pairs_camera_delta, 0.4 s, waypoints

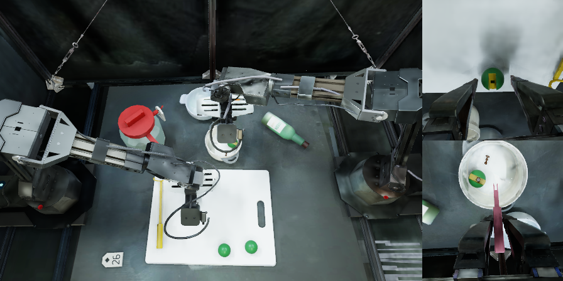R 34 -61 798, -1 37 93, -100 3 -2, 13. L -48 129 802, 2 28 96, -100 4 1, 48. Camera 811, -1 -44 -90

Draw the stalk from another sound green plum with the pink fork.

R: position x=+3 y=+0 z=-1 rotation rx=+1.5 ry=-0.1 rz=-1.1 grip=-13 | L: position x=-2 y=+3 z=-31 rotation rx=-1.8 ry=-1.2 rz=-2.8 grip=+1
